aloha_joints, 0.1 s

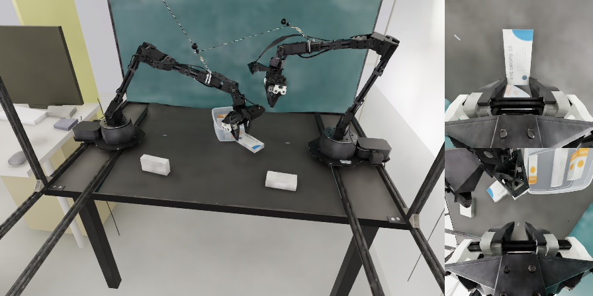R joints -23 -15 28 10 73 -40, 84 -185 186, -13 14 -98, 97 24 -9, 21. L joints 3 34 -14 -2 59 48, 17 -80 61, -4 -19 -98, -72 69 -11, 47. Camera -985 -125 665, 83 11 -55, 13 -99 0
[0.046, 0.592, -0.241, -0.039, 1.037, 0.843, 0.75, -0.408, -0.256, 0.495, 0.176, 1.268, -0.692, 0.33]

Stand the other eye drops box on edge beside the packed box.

[-0.003, 0.449, -0.057, 0.069, 0.918, 0.693, 0.04, -0.364, -0.190, 0.419, 0.237, 1.304, -0.619, 0.56]
